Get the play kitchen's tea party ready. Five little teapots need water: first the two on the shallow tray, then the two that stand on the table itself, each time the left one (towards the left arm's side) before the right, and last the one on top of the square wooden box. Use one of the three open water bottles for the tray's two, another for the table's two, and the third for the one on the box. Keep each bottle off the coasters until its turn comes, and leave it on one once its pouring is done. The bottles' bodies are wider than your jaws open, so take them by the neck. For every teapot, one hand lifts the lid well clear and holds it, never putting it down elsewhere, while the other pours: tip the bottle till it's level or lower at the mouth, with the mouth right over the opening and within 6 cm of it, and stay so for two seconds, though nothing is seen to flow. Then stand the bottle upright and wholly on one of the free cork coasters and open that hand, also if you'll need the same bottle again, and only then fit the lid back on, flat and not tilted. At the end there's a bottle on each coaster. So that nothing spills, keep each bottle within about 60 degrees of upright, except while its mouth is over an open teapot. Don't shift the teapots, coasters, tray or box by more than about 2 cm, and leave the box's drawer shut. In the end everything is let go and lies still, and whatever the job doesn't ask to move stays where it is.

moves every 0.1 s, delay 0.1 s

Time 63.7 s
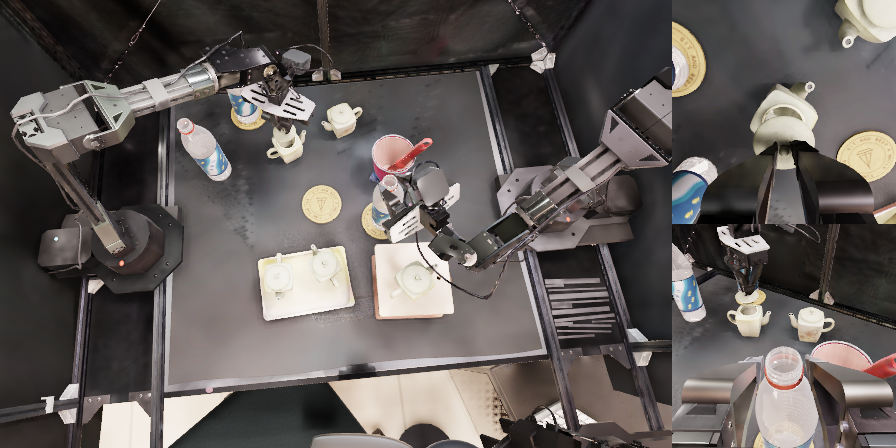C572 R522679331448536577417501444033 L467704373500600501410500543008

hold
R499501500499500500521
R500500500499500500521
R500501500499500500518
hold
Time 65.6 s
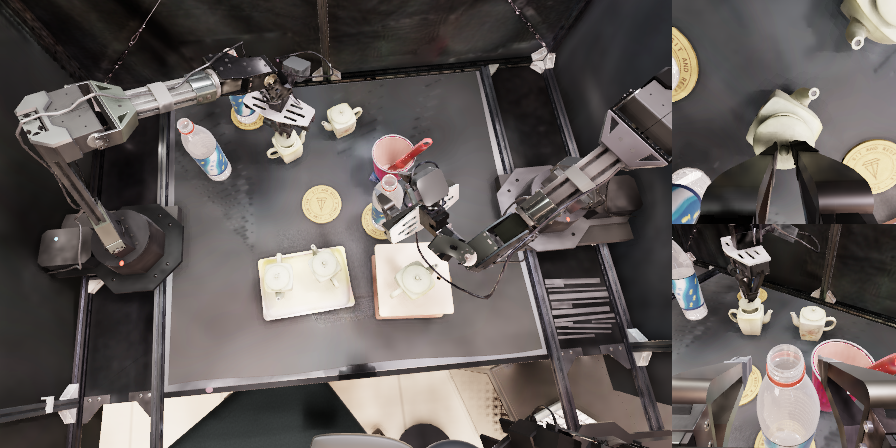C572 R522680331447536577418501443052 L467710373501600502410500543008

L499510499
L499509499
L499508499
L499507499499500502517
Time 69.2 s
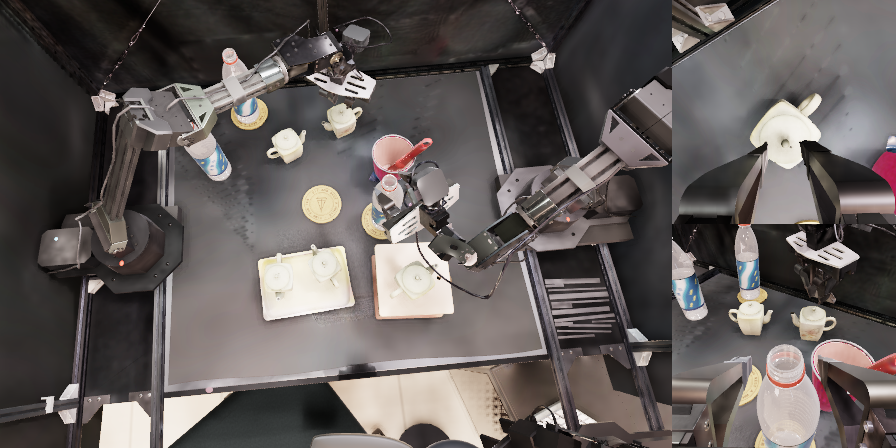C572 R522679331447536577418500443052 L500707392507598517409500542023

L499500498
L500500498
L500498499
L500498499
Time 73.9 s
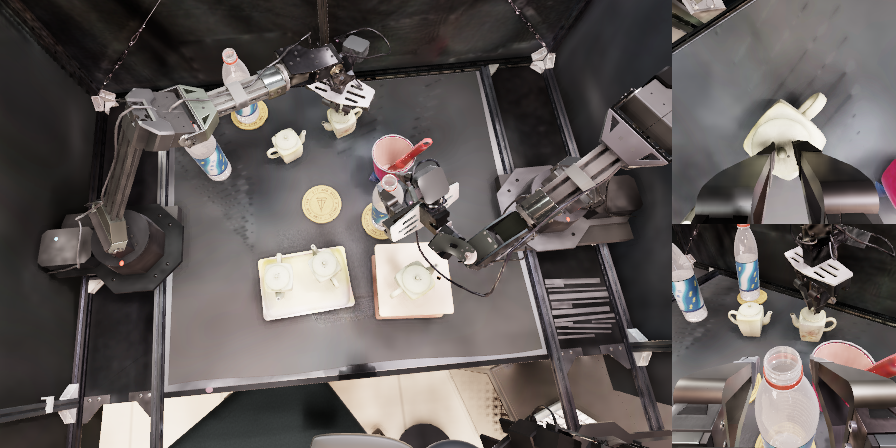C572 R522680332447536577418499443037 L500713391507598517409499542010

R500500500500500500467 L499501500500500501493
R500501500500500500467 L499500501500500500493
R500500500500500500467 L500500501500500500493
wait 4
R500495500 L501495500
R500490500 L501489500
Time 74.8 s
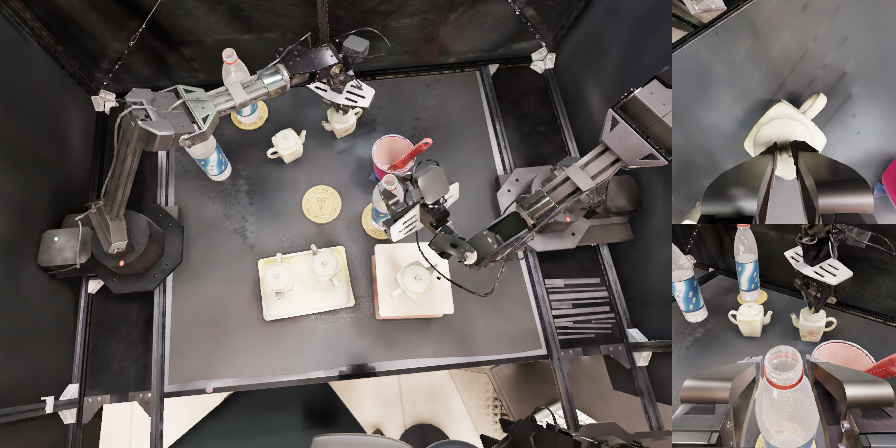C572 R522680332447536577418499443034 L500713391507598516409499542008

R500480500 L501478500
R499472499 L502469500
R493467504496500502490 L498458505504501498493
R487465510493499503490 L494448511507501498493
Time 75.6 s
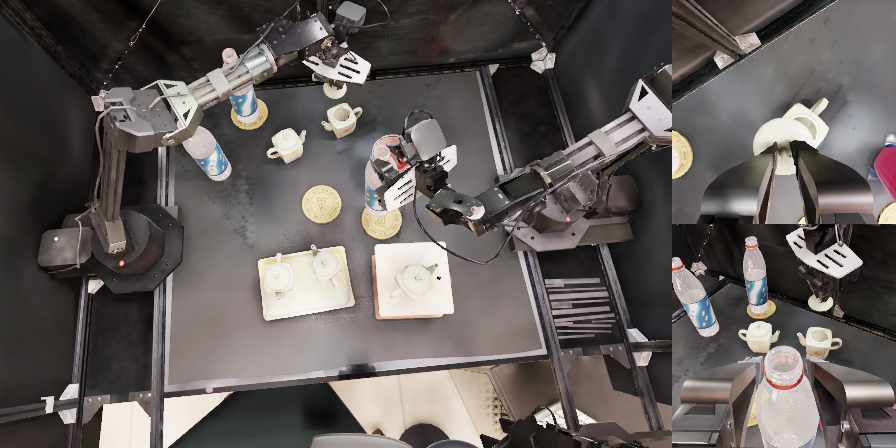C572 R516662341443543570421495439033 L496689395507596527410495543008

R469456550499486500490 L455442492507499499493
R473464548504484498490 L452452482504499500493
R477478547509484494490 L447464465499499501493
R480487548511484491490 L443472452495500501494
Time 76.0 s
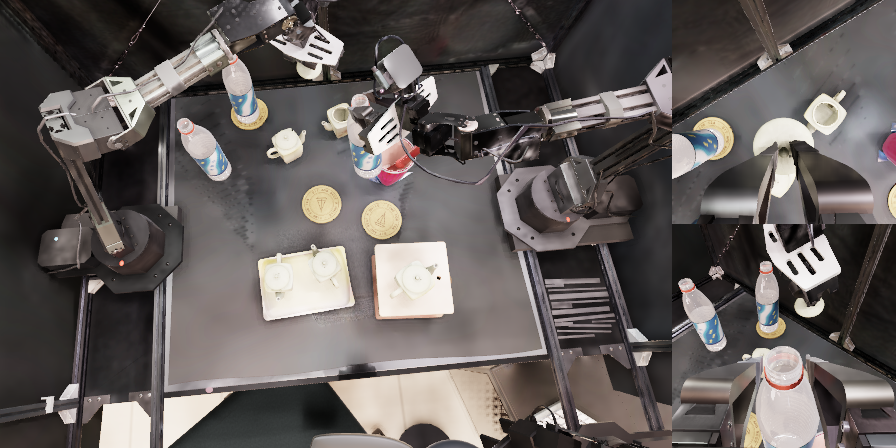C572 R506651359435546560432500427033 L481671391508594534410492542008

R485502548512485487490 L443482441492500501493
R486515546510486485490 L446492434490500500493
R489534545508488481490 L455500439489500500493
R491546546506490478490 L463505447490500500493
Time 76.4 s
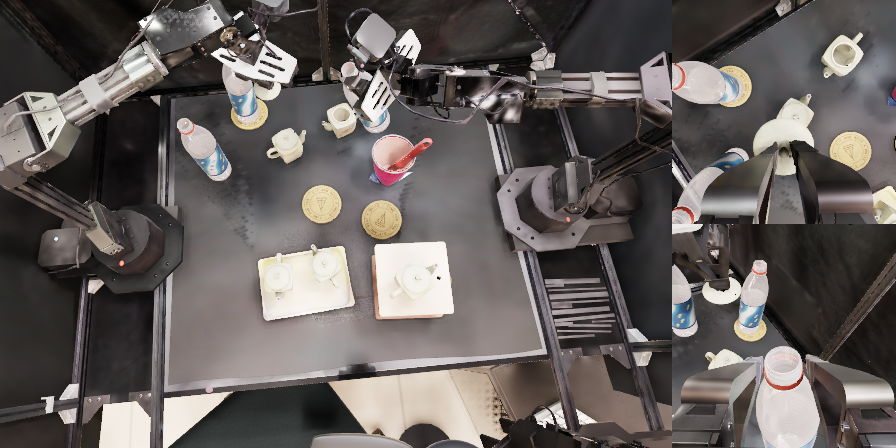C572 R503654376434551555450525417033 L462664372507596525409495542008

R494556541503493475490 L474507463493500501493
R496559536501495473490 L483507474495501501494
R497552524501497473490 L492506486497501501494
R498543515502499473490 L496504494
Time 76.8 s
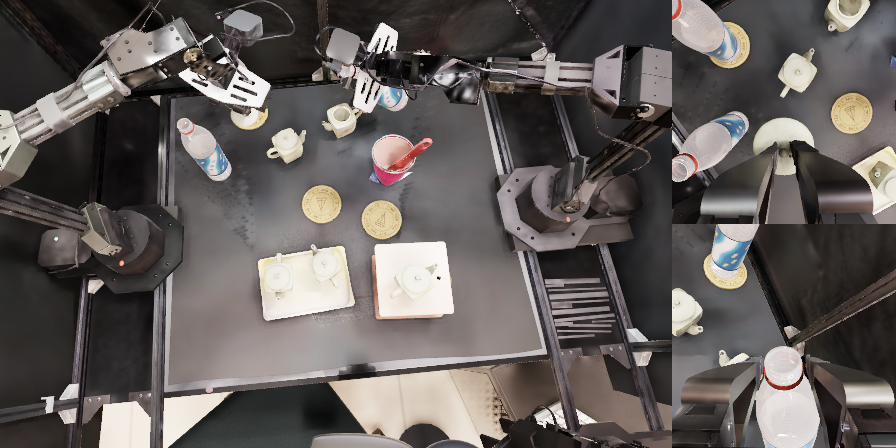C572 R503675390450568554470545416033 L454665360507598518409499542008

R497534506505500471490 L499504497
R497528501508500469490 L499504498
R495525496510499468490 L500503498
R495526496511498467490 L500503498
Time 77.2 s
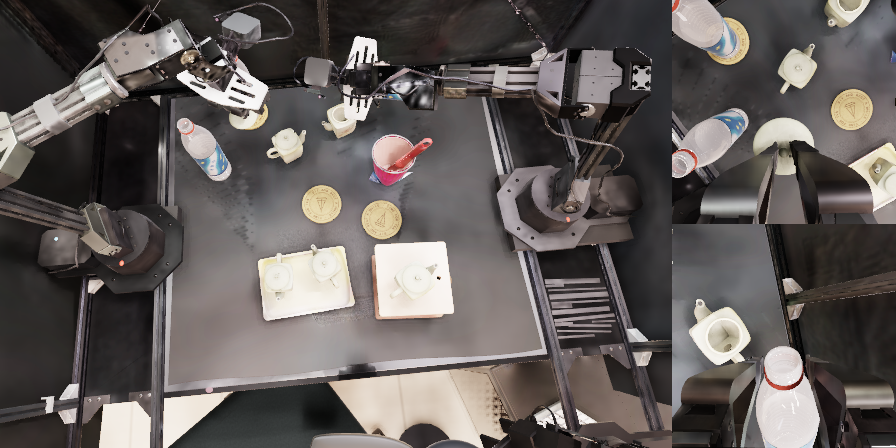C572 R505689394480578559490559420033 L453665359507598517410499543008

R495526497511498467490 L500503499
R495526498511499467490 L500503499
R495521497510499471490
R494517497509499475490
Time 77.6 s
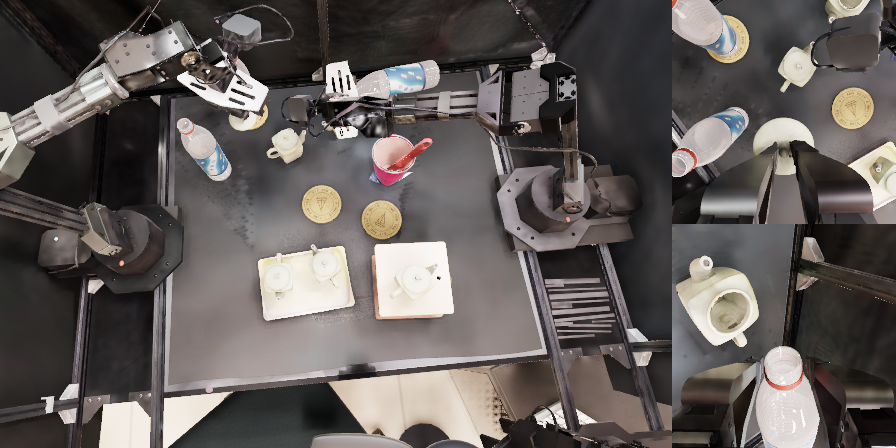C572 R505700394511571569519567428033 L453666358507598517410499543008

R493509497506499484490
R493505496504500490490
R493499497503499496490
R493496496
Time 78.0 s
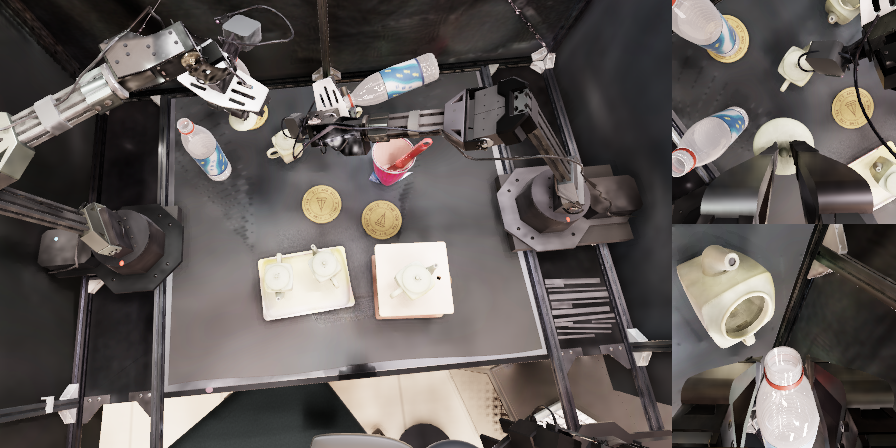C572 R506706395526562574534566433033 L453666358507598517410499543008

R492494496
R492494496
R493495495
R493495495
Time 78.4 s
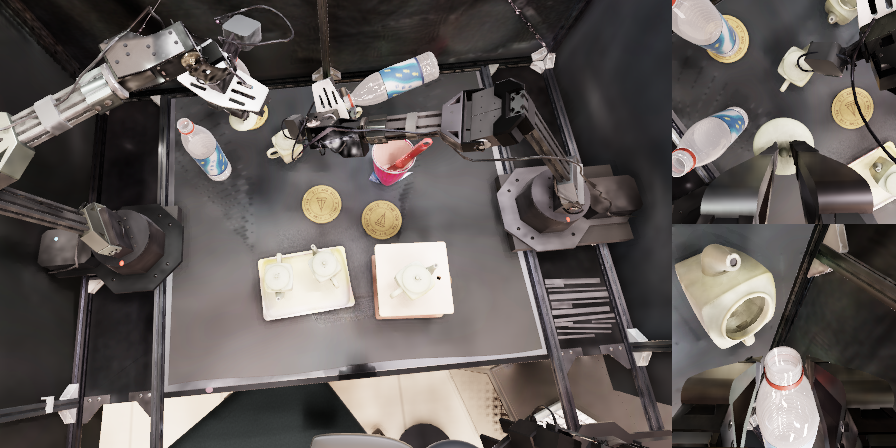C572 R505706395527561575535566433033 L453666358507598517410499543008

R495496496
R496497498
R498497500
R499498501
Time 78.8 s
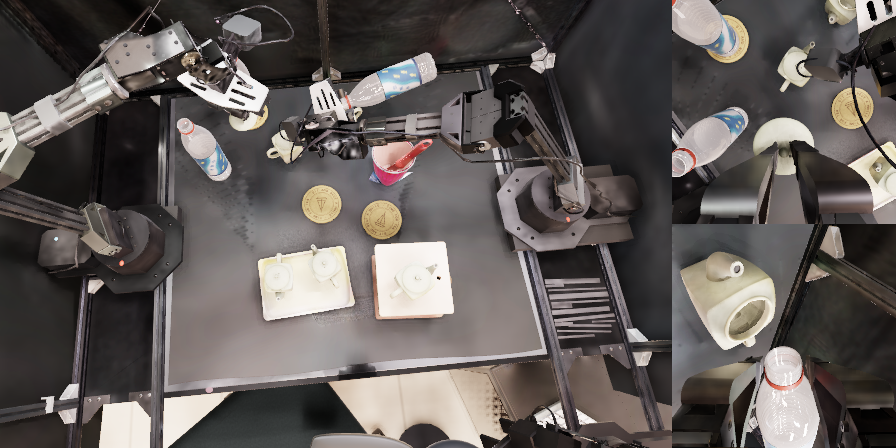C572 R504705393525561575535567434033 L453666358507598517410499543008

hold
hold
hold
hold
hold
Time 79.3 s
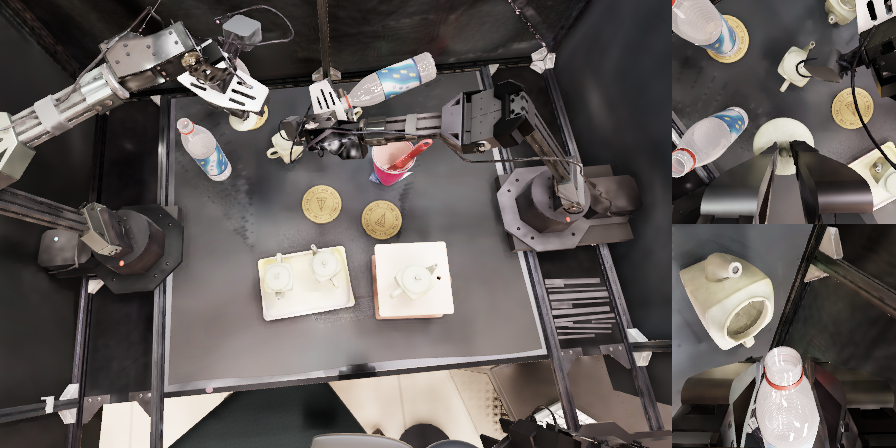C572 R504705393525561575535567434033 L453666358507598517410499543008

hold
hold
hold
hold
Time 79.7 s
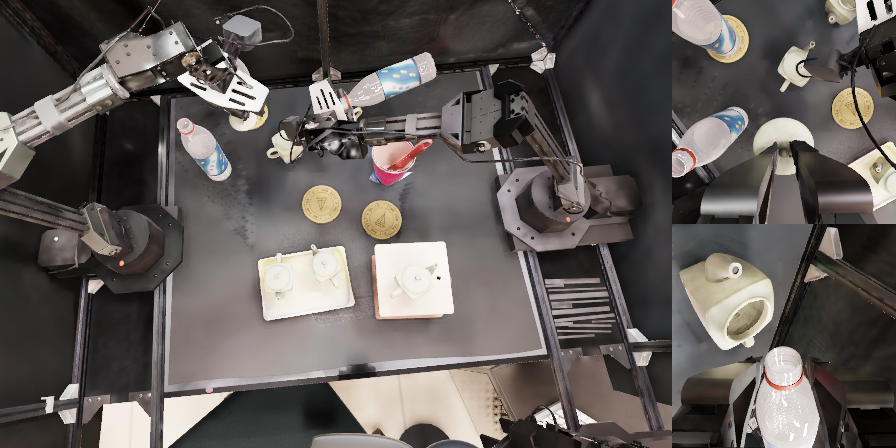C572 R504705393525561575535567434033 L453666358507598517410499543008

hold
hold
hold
hold
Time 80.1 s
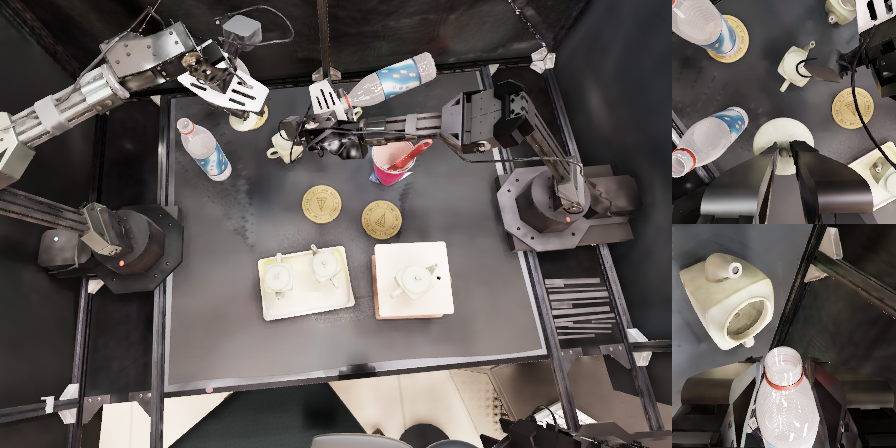C572 R504705393525561575535567434033 L453666358507598517410499543008

hold
hold
hold
hold
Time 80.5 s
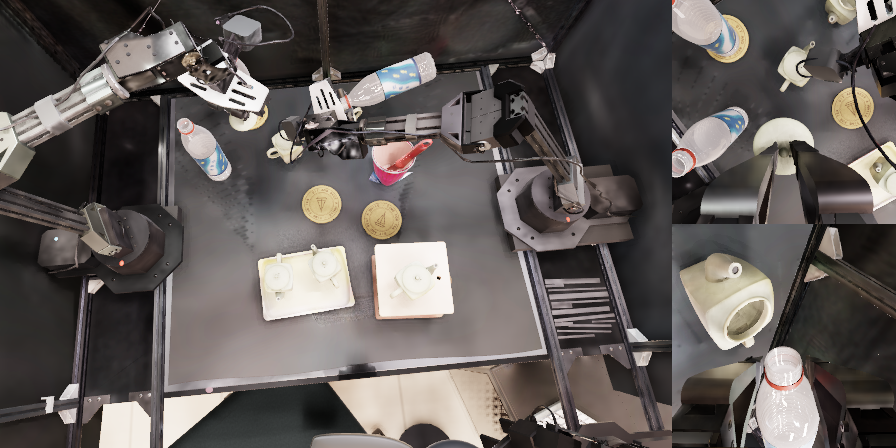C572 R504705393525561575535567434033 L453666358507598517410499543008

hold
R500497500499500503490
R500495499498500506490
R500488499496501514490
R502483499493501520490
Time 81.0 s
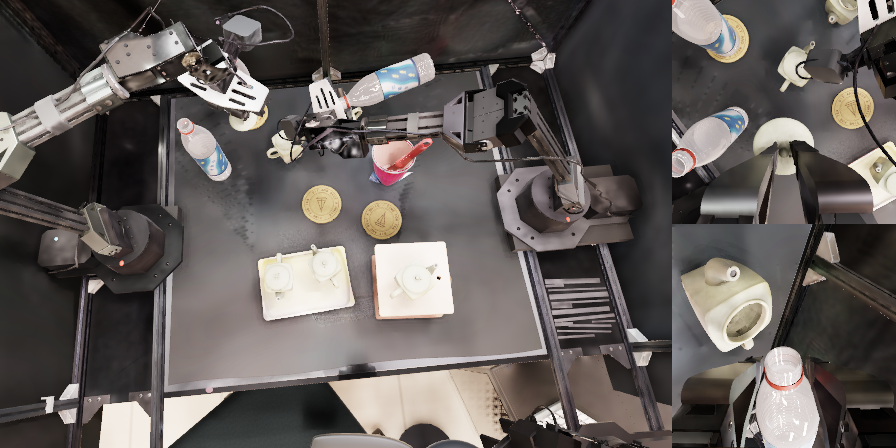C572 R503704393522563574532567433033 L453666358507598517410499543008

R502476501491501527490
R503473503489501532490
R503470503489502535490
R503469502488502536490
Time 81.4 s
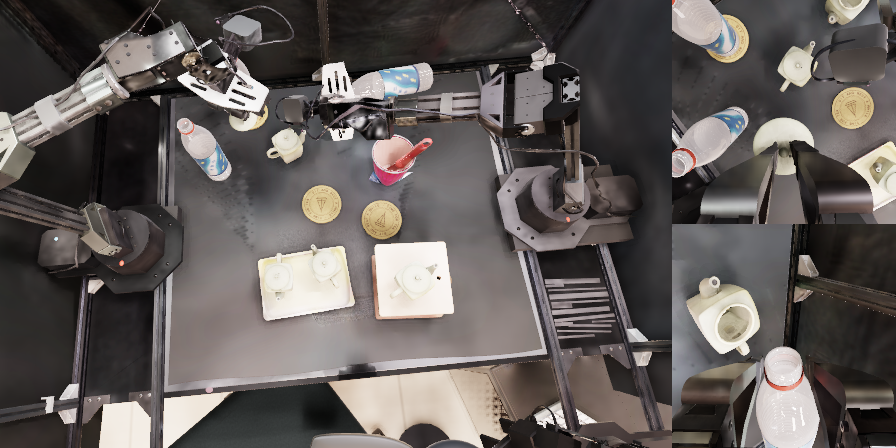C572 R502695392498574567510567426033 L453666358507598517410499543008

R501472501488501535490
R499475501488500534490
R501479501490501527490
R504482500492501522490
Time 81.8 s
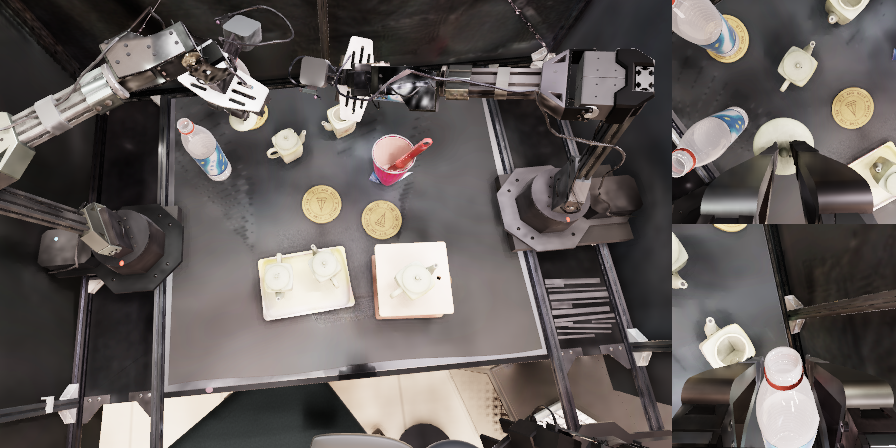C572 R501683392466575557484555418033 L453666358507598517410499543008

R515481496496501514490 L504501503
R524478493500501510490 L508503506499500501493
R535466490505503507490 L519507513499499502493
R540457488509504506490 L528509520499499502494
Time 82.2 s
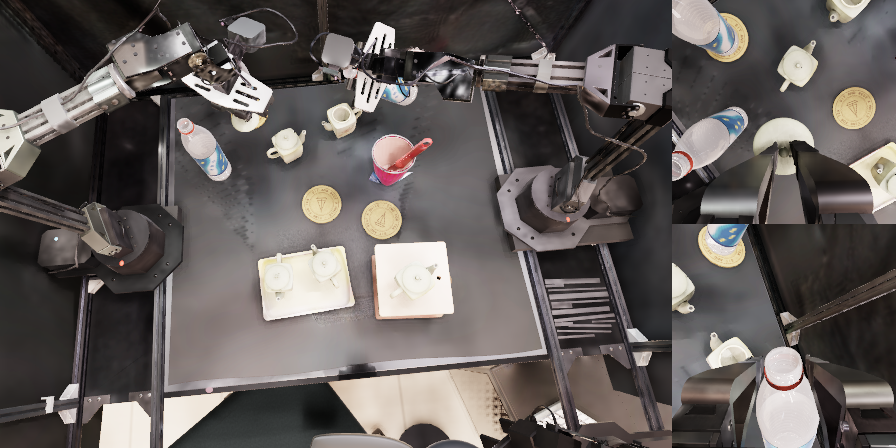C572 R506673391454569555474549417033 L455668359505599516410498543008

R536455480509506509490 L540516529498499503494
R530458474508507511490 L547521535498499503493
R521465469504509517490 L553526540
R514468467501510522490 L555527541
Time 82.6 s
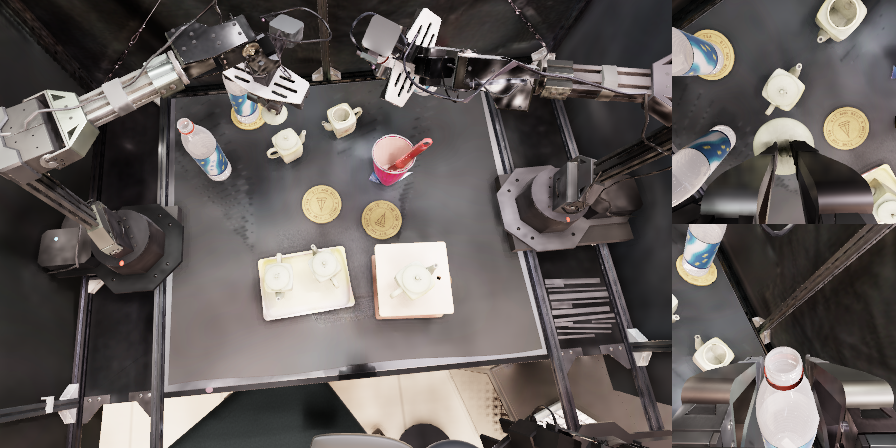C572 R519654385450555566458551425033 L469676368500599513410494542008

R505475463496509527490 L555530541501499497494
R500482462492508529490 L555530542502499496494
R495492461488507529490 L551531540503500494494
R492499461486506528490 L547531537504500493494
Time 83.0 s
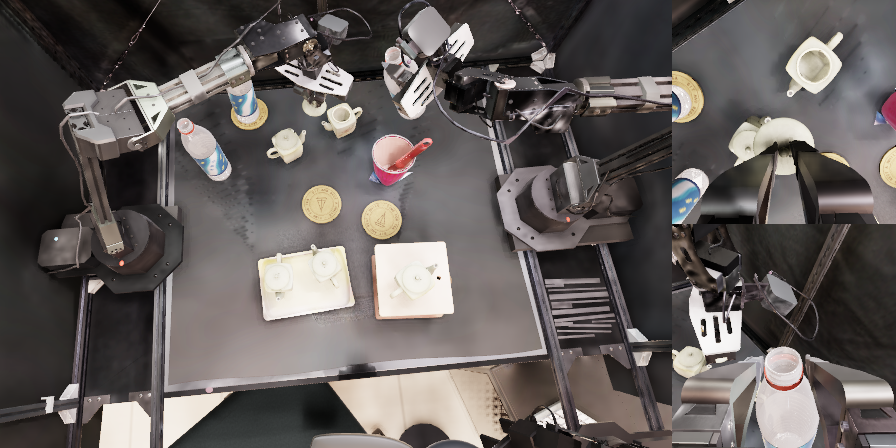C572 R522642372441540570433524429033 L488690381500599513409494542008

R490509457485503523490 L536528529503500493494
R490516455485502520490 L526524523503500494494
R492527453488500513490 L514514515503500495494
R494535452491498507490 L507507509502500496493
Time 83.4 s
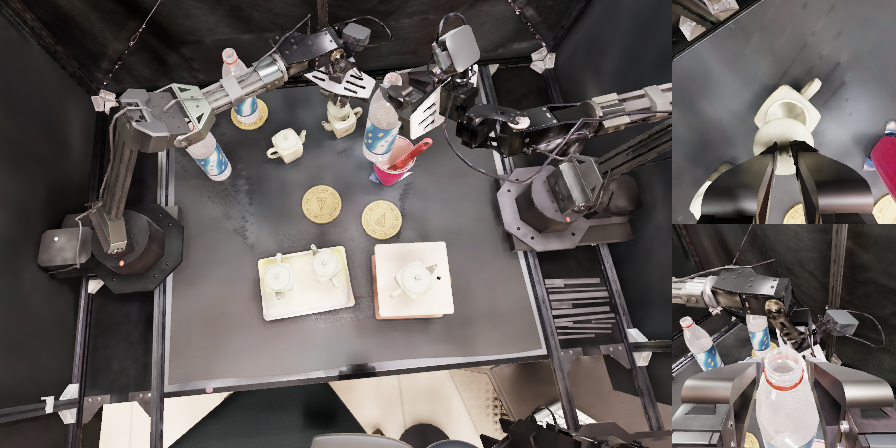C572 R520641357432533566428486432033 L499703389504599515409497542008

R496548451498496499490 L502498505502500497494
R498559450504495493490 L499496504
R501565454510493487490 L499493503
R504566459514492485490 L499491503
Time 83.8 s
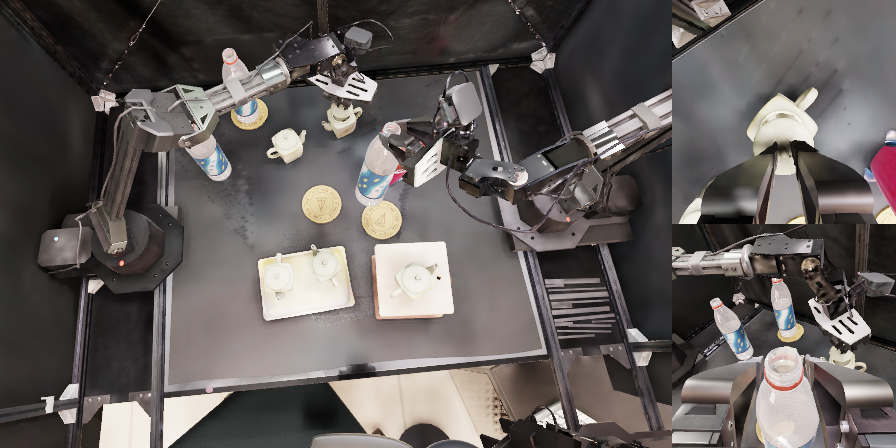C572 R520653340428533561431479430033 L501706390506599516410498543008

R504560473513494487490 L499490503
R503555483510495490490 L499491503
R502544494507498493490 L499491503
R502537499505499494490 L500491502
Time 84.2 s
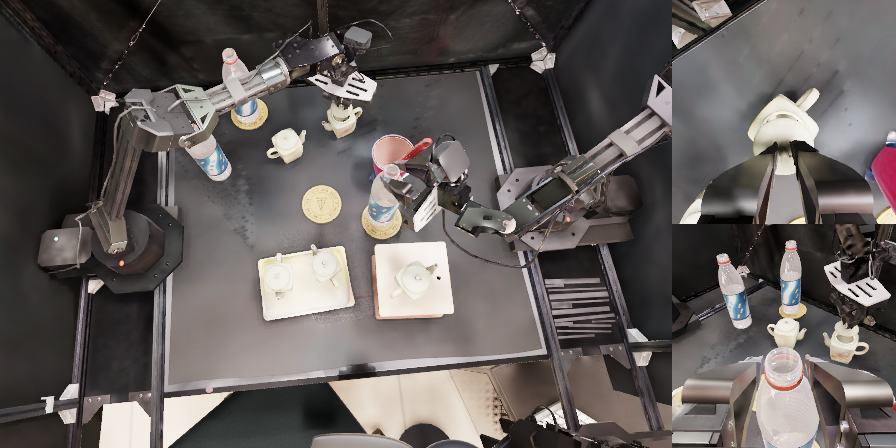C572 R521668331427534560435493424033 L500706390506599516409498542008

R501526499504499495490 L500493502
R501519500503500496490 L501494501
R501516500503500496490 L501497500
R501515500503500496490 L501497500
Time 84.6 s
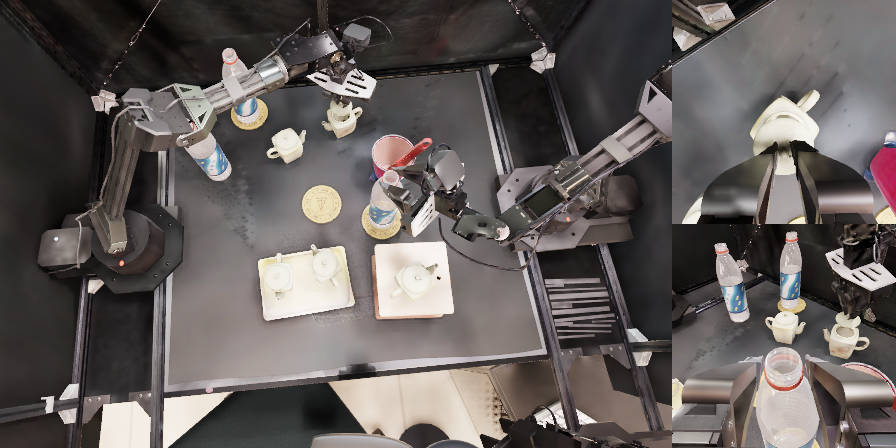C572 R521673331427534560435495424033 L500705391507598517409499542008

R501515500503500496490
R501514500502500496490
R501510500502500498490
R501506501
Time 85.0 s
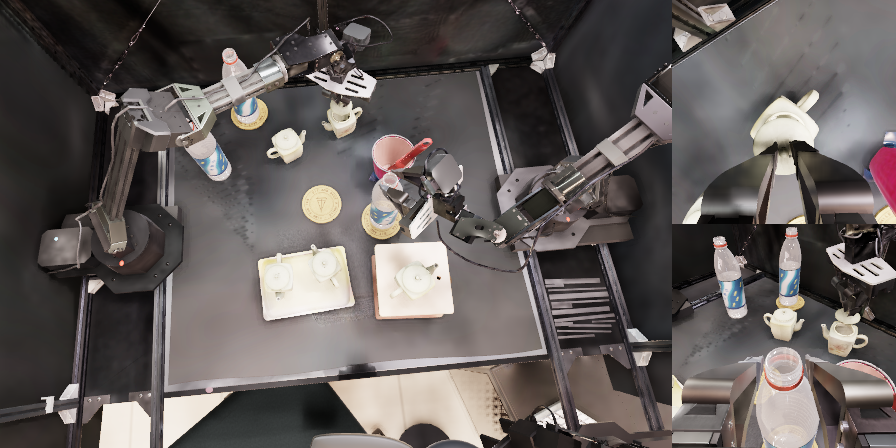C572 R521675331428534560435498424033 L500705391507598517409499542008

R501504500
hold
hold
hold
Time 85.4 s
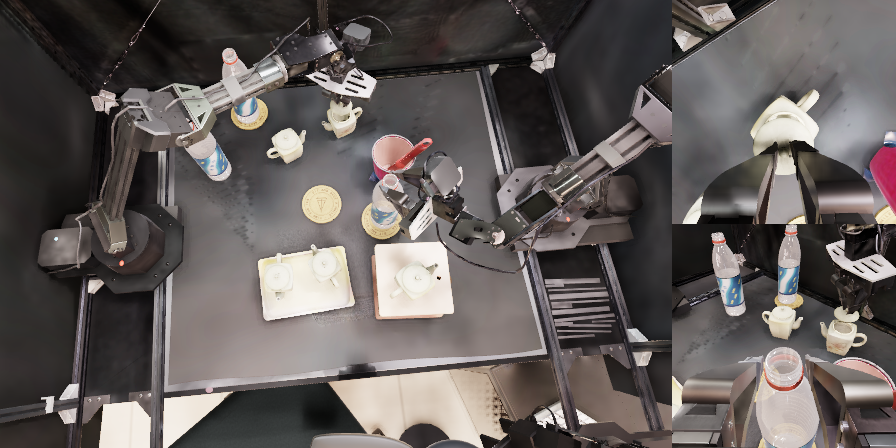C572 R522676331428534561435499424033 L500704391507598517409499542008

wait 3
R499503500499500499490
R499506501
R500508501
R500509501499500499490
R500506502
R499503502
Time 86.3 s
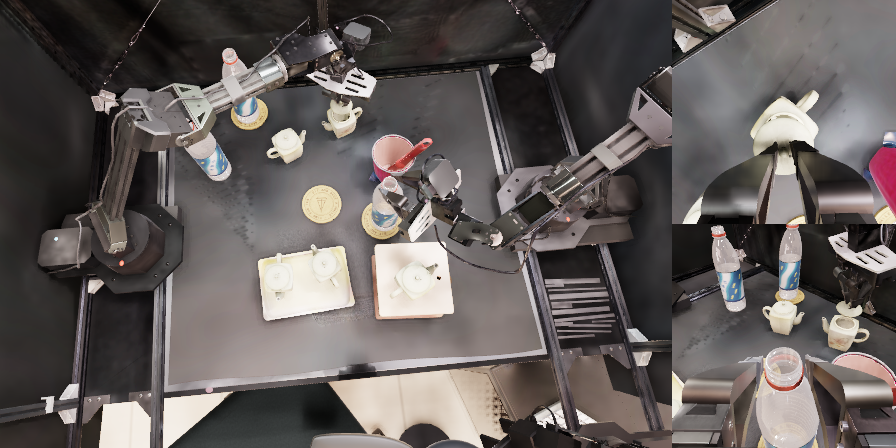C572 R522679330428536560436499423033 L500704391507598517409499542008

R499500503
R500500503
R500500502499501500521
R500500503499501500521
R500500502499501500518
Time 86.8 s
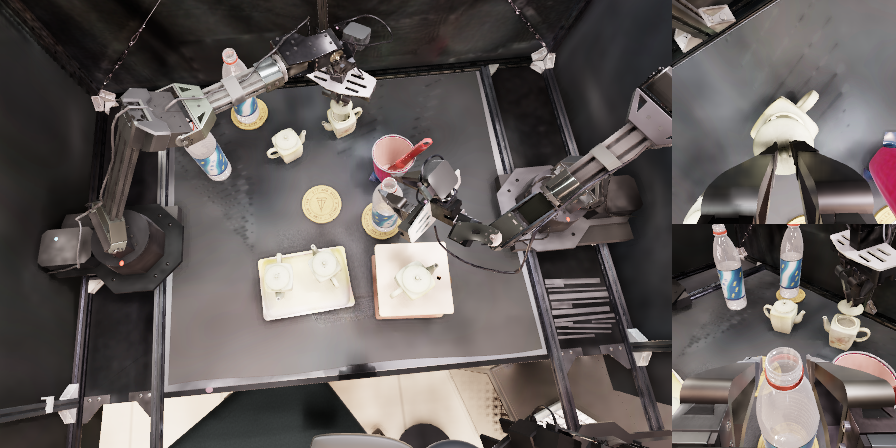C572 R521679330428536559436499423042 L500704391507598517409499542008

R500499502
hold
hold
hold
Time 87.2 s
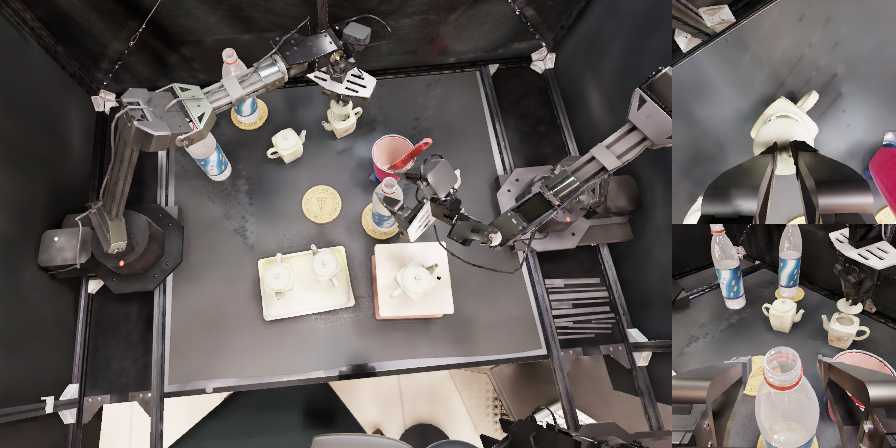C572 R522680330429536560435499424052 L500704391507598517409499542008

L501506499
R499498500 L500513500
L499518498
L497520497
L497517497
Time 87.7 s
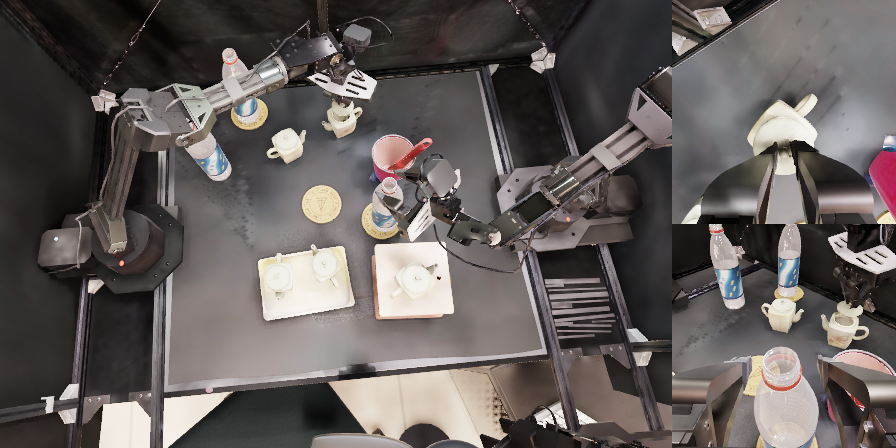C572 R522680331429536560435499424052 L501706391508598518410500543008

L497514497
L498512497
L497513497
L497515497
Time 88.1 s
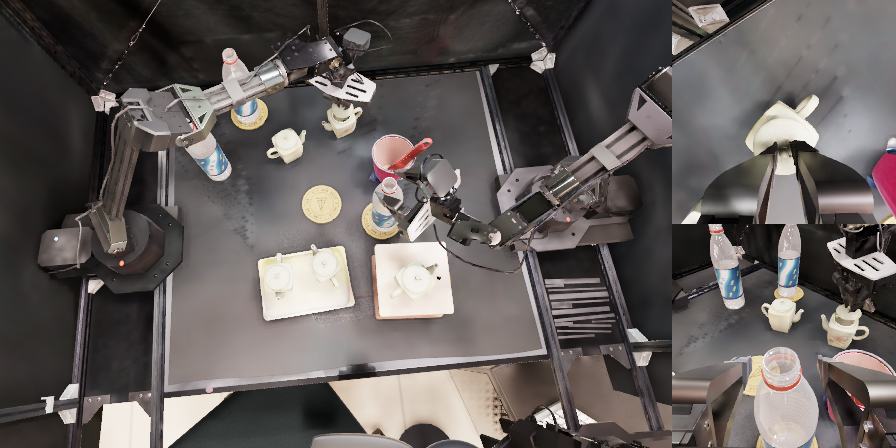C572 R522680331429536560435499424052 L501708391509598518410500543008

L497515498
L497515497498499503493
L497515497498499503493
L496515497498499503493
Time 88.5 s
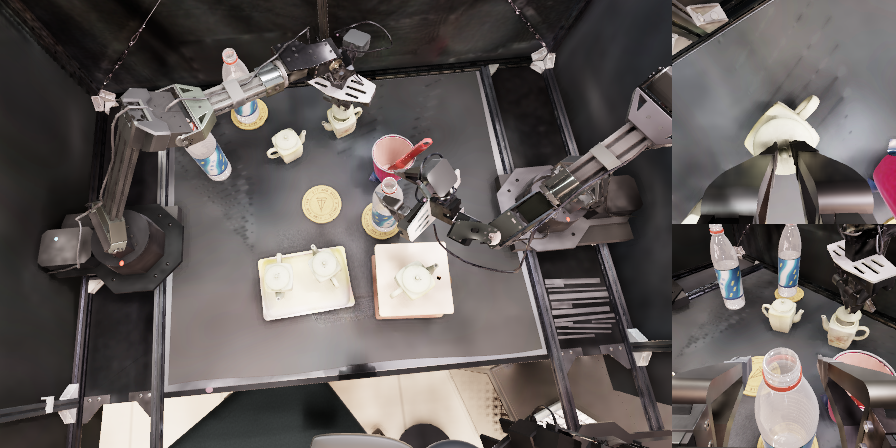C572 R521679331429536560435499424052 L501709391509598518410500543008

L497514497
L497514497498500502517
L497514497498500502517
L497515497498500503514
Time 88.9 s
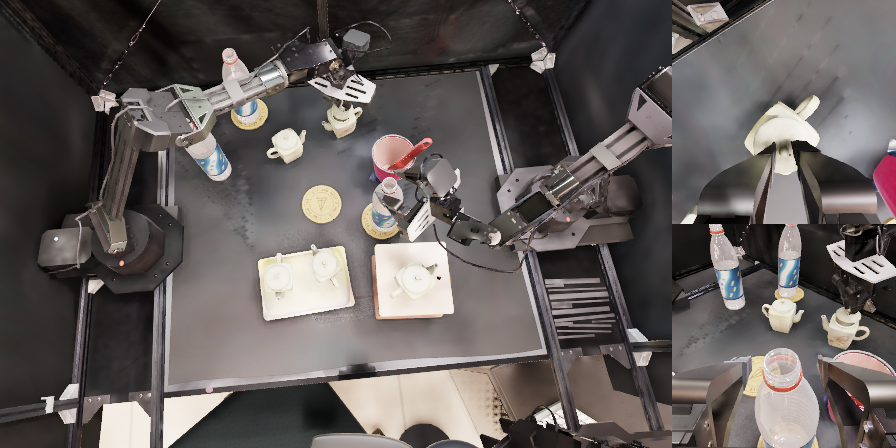C572 R521679331429536560435499424052 L501709391509598518409501542016

L497512498
L497510498
L499505499
L499503499
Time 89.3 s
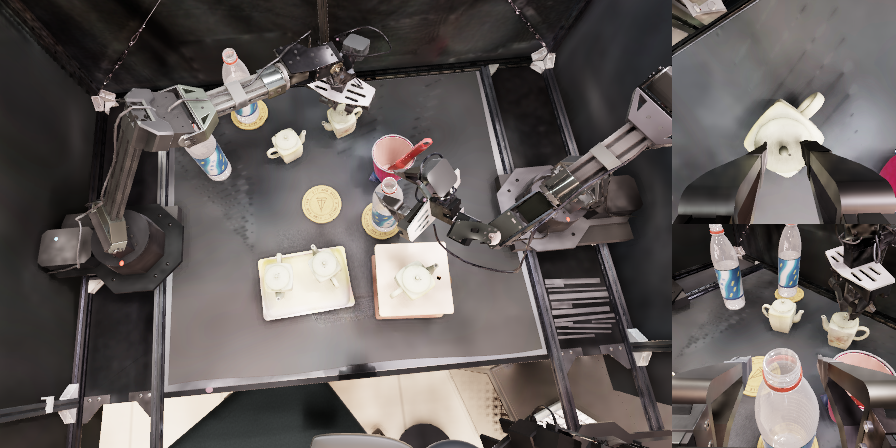C572 R521679331429536560435499424052 L500712391507598517409499542024

hold
hold
hold
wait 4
R502496498 L500494501500500500529
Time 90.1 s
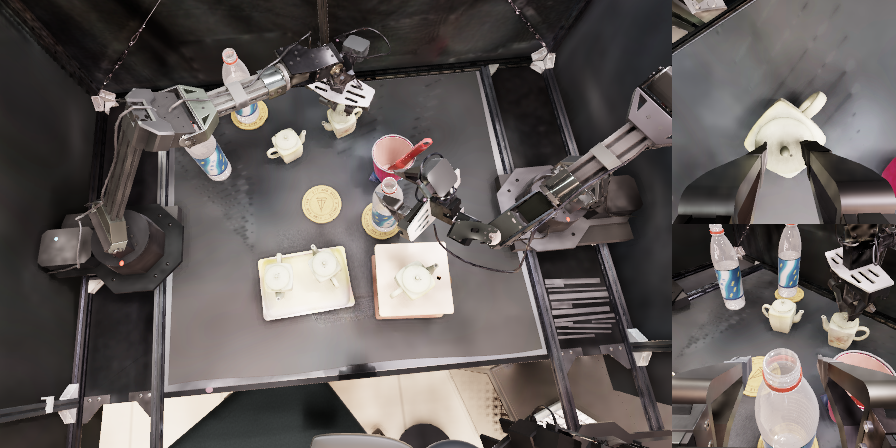C572 R521679331429536560435498424052 L500713391506598516409499542024

R505492496 L500490500500500500529
R510485492 L502479501500500499517
R513479486 L504470501
R514479483498500500500 L499463498502499500500
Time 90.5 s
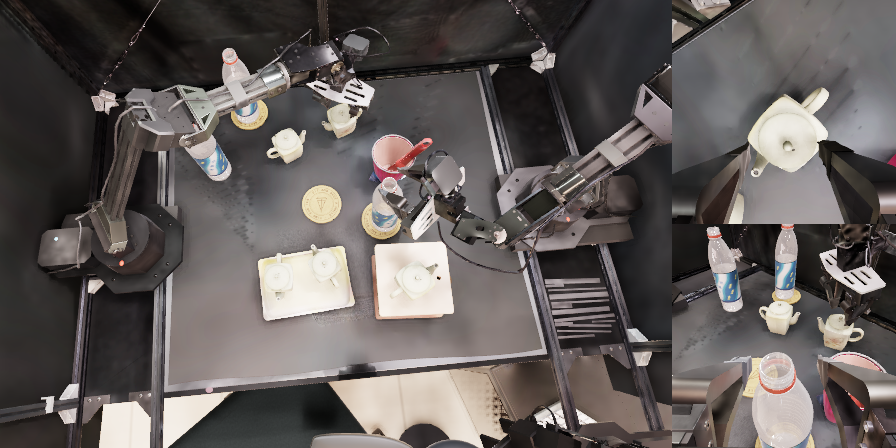C572 R523676330429536561434499424052 L499711390505599515409498542052

R512481483496501500500 L494460494503497501500
R511486480490504497500 L483456485507492505500
R510490477484507494500 L475453476510489507500
R509494470477510491471 L461455463514485511500
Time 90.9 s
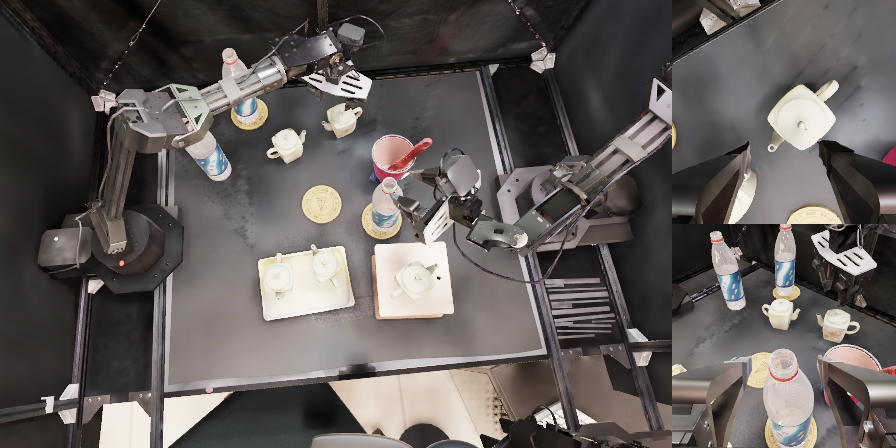C572 R528670325432542560432494427052 L494701388497598519406491534052

R509497464472512488471 L451458458517482514500
R509501459470512485483 L442460456522481513500
R508505457469512483500 L438463456525482512500
R508507456470512480500 L435465458529484509500
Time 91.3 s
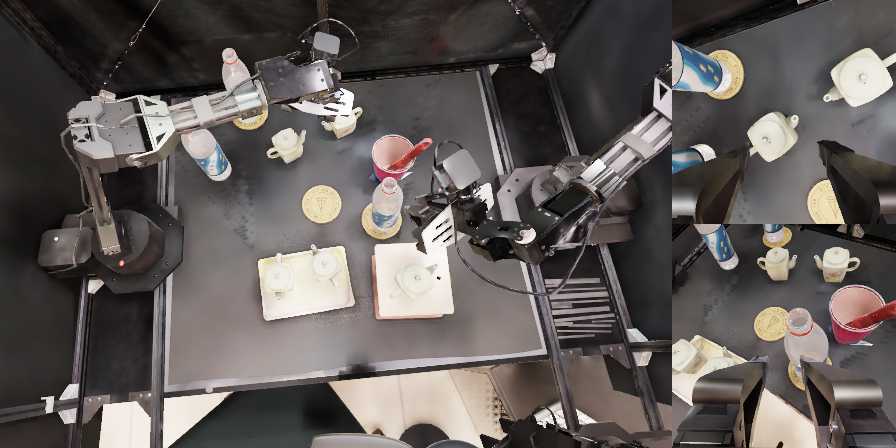C572 R531668313448570550421483441024 L478688374475590536405471507052

R507508457470512479500 L433469459531485507500
R507510455471510477500 L431472462533488503500
R506510455471508477500 L429475464534490500500
R505513459475506478500 L430480471534494496500
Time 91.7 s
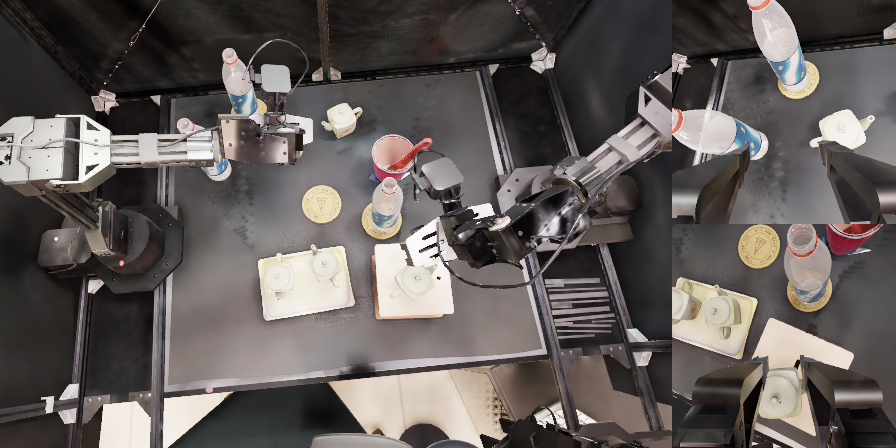C572 R534669298475593526410487459024 L455678359461569561408469477052

R504514464478504480500 L433484477534497494500
R503518473484502485500 L441492487529499493500
R502519480488502489500 L449498494525501493500
R501519488494501494500 L461506505518501495500
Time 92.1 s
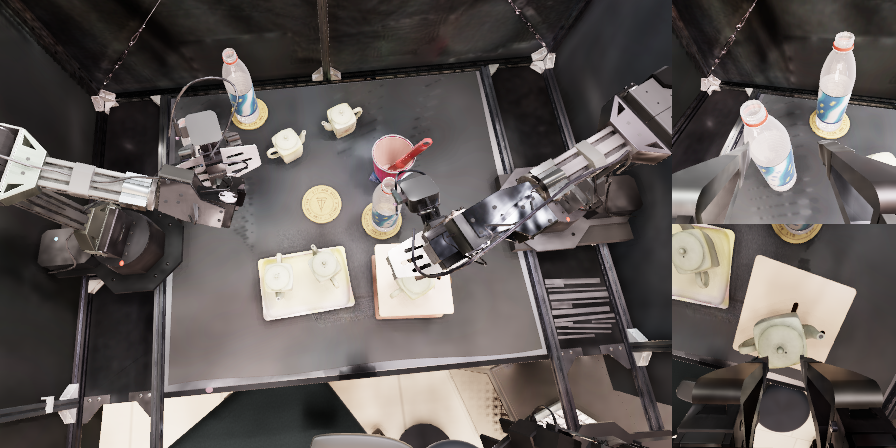C572 R535674288497600504406498465024 L433673350464546581407491465052

R500518494497500497500 L471511510512501497500
R502514497 L483513513506501500500
R503512499 L490512513503500502500
R503508500 L495508509502500503500
